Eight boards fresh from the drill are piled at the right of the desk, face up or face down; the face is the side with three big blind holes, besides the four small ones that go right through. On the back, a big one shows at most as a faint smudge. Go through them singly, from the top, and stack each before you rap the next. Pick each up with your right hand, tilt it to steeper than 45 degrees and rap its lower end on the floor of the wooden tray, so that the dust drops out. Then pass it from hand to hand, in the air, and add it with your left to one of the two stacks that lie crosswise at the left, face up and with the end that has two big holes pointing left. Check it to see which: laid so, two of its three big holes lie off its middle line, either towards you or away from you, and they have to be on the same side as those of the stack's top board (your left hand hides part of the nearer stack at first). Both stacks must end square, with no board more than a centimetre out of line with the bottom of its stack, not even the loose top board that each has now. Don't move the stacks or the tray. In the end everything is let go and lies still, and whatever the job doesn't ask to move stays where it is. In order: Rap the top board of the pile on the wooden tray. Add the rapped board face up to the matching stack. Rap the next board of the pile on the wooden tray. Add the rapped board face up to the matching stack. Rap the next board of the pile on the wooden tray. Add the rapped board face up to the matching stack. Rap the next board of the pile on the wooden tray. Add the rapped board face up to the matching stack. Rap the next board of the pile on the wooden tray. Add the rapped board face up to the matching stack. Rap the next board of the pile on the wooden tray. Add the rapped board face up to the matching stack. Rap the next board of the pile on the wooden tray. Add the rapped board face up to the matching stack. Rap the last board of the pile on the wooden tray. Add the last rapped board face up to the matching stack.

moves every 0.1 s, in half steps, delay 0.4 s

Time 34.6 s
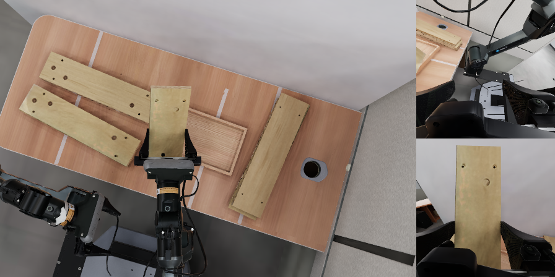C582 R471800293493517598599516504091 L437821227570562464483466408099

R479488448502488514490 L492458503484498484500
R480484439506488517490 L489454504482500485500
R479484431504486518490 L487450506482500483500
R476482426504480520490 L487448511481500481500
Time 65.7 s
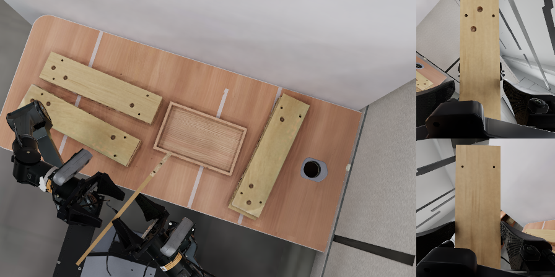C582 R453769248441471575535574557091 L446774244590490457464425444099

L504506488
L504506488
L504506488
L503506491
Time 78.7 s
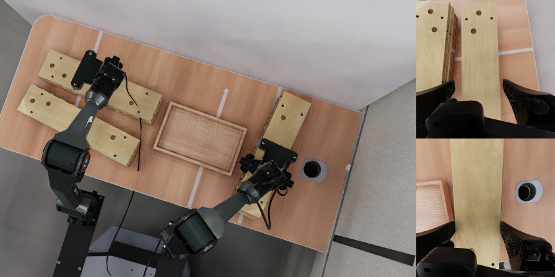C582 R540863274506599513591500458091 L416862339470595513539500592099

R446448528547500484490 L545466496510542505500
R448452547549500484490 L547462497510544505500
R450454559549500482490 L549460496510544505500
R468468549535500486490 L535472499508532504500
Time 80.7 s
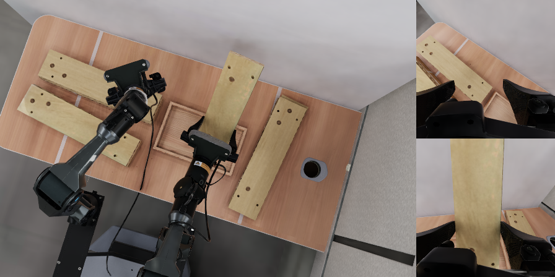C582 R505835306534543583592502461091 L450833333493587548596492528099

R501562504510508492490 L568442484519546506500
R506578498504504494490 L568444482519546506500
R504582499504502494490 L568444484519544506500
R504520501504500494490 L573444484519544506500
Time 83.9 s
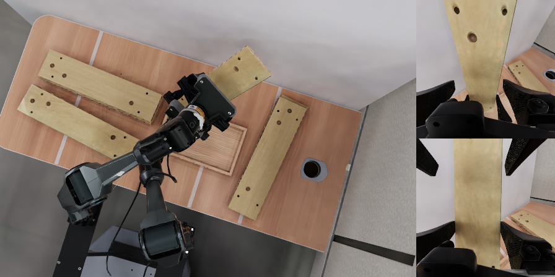C582 R497827323564527572567526431091 L504804322537571560568524430099

hold
hold
L503502503499498504500
L508506504496498508500
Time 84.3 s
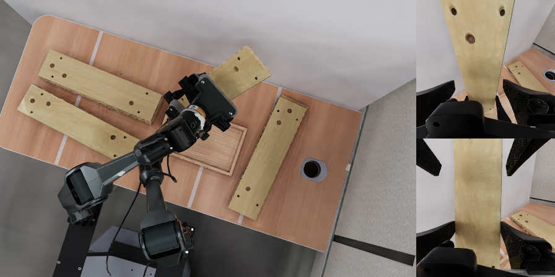C582 R497827323564526572567526431091 L505804322538570560567524430099

L508510504494496508500
L504512505494496508500
L503512508497498505500
L500508506
L500508506
L501508510
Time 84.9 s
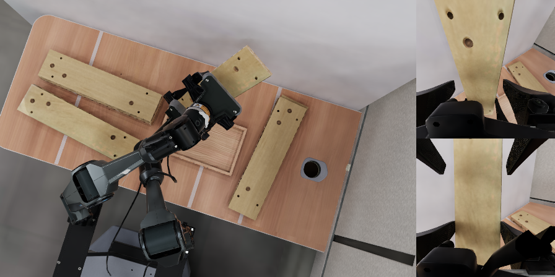C582 R497827323564526572567526431091 L507804323536572560568524431099

L502508512
L503508516
L505508515
L505506515
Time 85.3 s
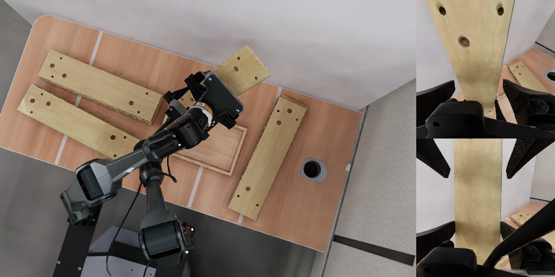C582 R497827323564526572567526431091 L508806324535572560568525431099

L502506514
L501506510
L499506509
L498504507
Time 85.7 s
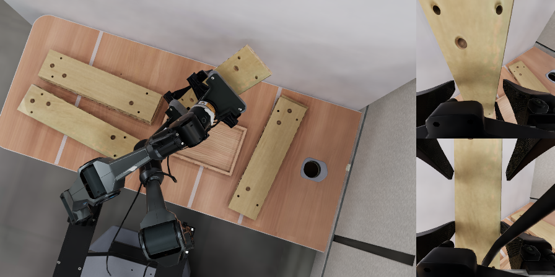C582 R497827323564526572567526431091 L509806325535572560567525430099

L498504507
L498504507
L498504507
L497504505
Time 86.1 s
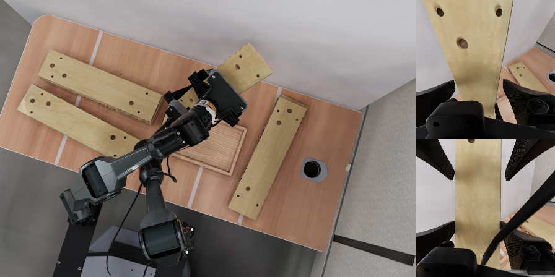C582 R497827323564526572567526431091 L510807325535572560568525431099

L497504505
L497502503
L497502503
hold
hold
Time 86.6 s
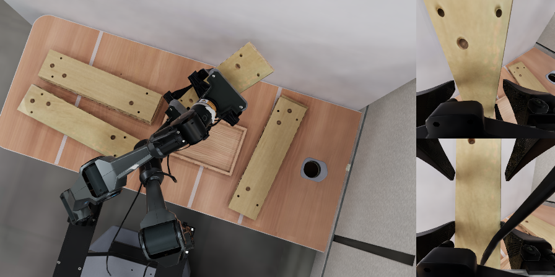C582 R496827323564526572568525431091 L510807326535572559568524430099

L495498497
L492496494
L491496492
L490492489
L486490484
L486488484
L489486485
L491486486
L494490487
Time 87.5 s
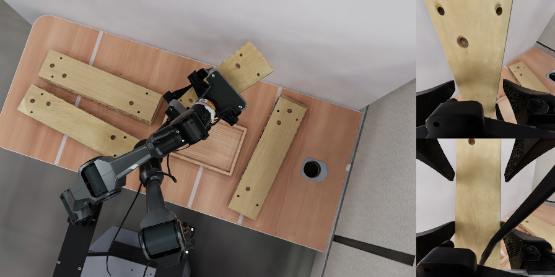C582 R496827323564526572567526431091 L509807326535573559567525430099

L494490487
L494490489
L495492491
L497496491
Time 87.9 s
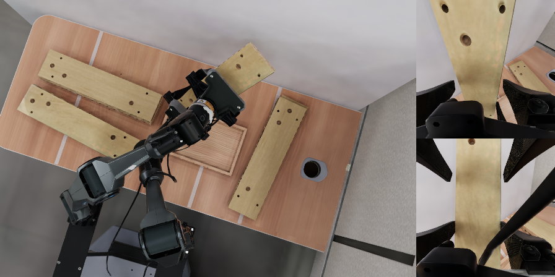C582 R497827323564526572567526431091 L508807325535573559567525430099

L499500492
L500502494
hold
hold
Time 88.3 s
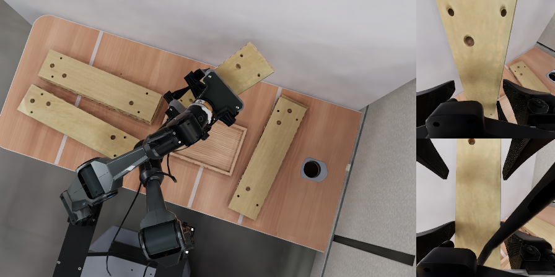C582 R497827323564526572567526431091 L507806325535572560568525431099

hold
hold
L503504503494498506500
L503512508492502503500
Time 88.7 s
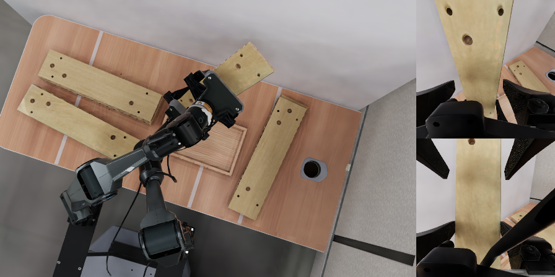C582 R497827323564526572567525431091 L507806324535573560568525431099

L504510507494502502500
L506508506
L504506507
L503502508
L503502508
L504502505
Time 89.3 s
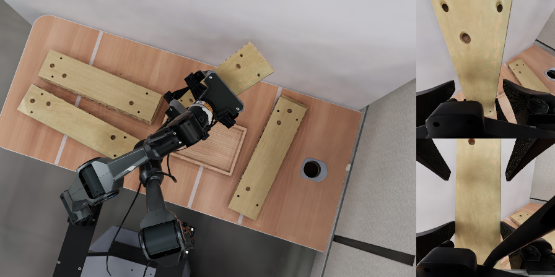C582 R497827323564526572567525431091 L507807324534574558567524430099

L504502505
hold
hold
hold
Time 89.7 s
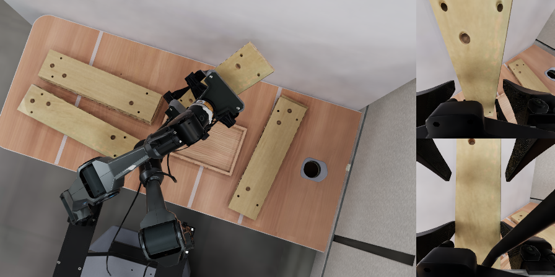C582 R496827323564526572567526431091 L508807324534574558567524430099

hold
hold
L499502503497498505500
L499504503501500502500
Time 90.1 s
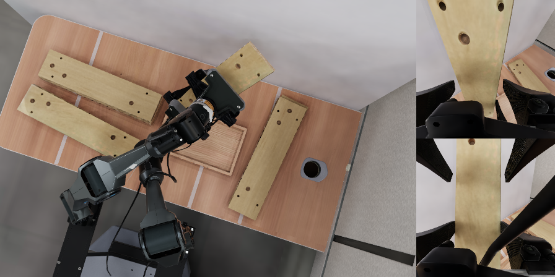C582 R496827323564526572567526431091 L508807325534575557567524429099

L499504503
hold
hold
hold
L501502502497496505500
L501504502501498502500
L501504502
L501504502
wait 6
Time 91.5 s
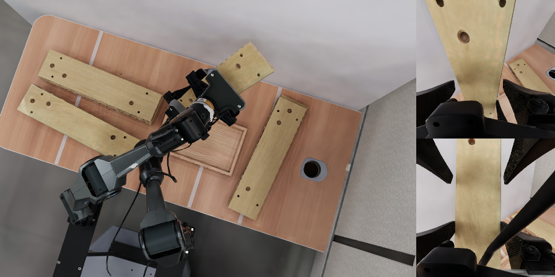C582 R496827323564526572567526431091 L508808325533575557567524430099

L505498503503500497500
L510498505508502493500
L513502508508502493500
L514500510506502494500
L511492507504502494500
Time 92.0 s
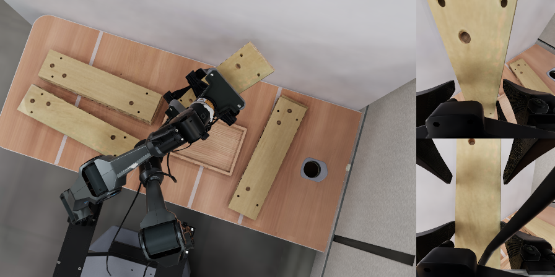C582 R496827323564526572567526431091 L508808326533575558567524430099

L508492504
L507492502
L505494503
L505494503
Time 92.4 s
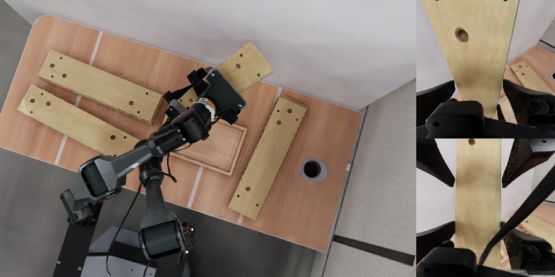C582 R496827323564526572567526431091 L509809327534573560568525431099

L505494503
L503496501
hold
hold
